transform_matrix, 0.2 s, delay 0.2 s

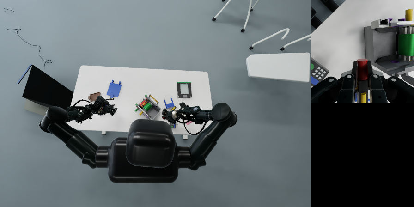R 278 -120 149, 11 41 -90, 67 64 37, 17. L 351 269 124, 35 -38 -86, -64 -76 7, 41. Camera 10 -45 1283, 31 0 -95, 2 -100 1
right matrix: -0.733 0.671 0.112 0.278 0.649 0.640 0.411 -0.120 0.205 0.374 -0.905 0.149; gripper: 0.017
left matrix: 0.679 -0.642 0.355 0.351 -0.526 -0.763 -0.375 0.269 0.512 0.068 -0.856 0.124; gripper: 0.041

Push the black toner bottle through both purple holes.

right matrix: -0.760 0.642 0.096 0.256 0.617 0.668 0.417 -0.078 0.204 0.376 -0.904 0.151; gripper: 0.000
left matrix: 0.665 -0.621 0.414 0.337 -0.494 -0.782 -0.380 0.319 0.561 0.048 -0.827 0.102
